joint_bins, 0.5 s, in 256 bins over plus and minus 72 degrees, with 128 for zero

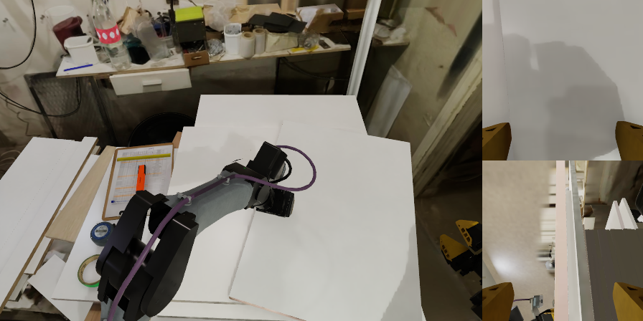R joints -59 147 67 81 -83 90, 367 -518 26, 91 41 0, 1 0 -100, 68. L joints -33 127 95 -29 2 -15, 442 -71 38, 38 -30 -87, -35 -92 16, 71. Camera 6 -2 712, 65 1 -76, 1 -100 -1

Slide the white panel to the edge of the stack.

128 128 128 128 128 128 183 126 130 132 127 131 129 192
